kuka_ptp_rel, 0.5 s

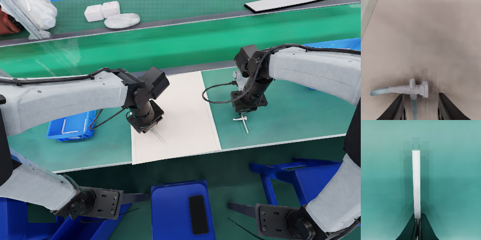R joints 21 117 81 -56 0 10, 341 -177 19, -3 -1 -100, 20 -98 0, 3. L joints -33 103 62 -48 -1 -80, 262 145 21, 4 1 -100, 73 -68 2, 32. Camera 49 -4 556, 41 8 -91, 9 -100 -5

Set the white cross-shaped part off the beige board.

R: PTP_REL {A1 -0.07, A2 -0.13, A3 -0.48, A4 0.32, A5 0.00, A6 -0.08}
R: GRIP(0.0)
L: GRIP(32.0)
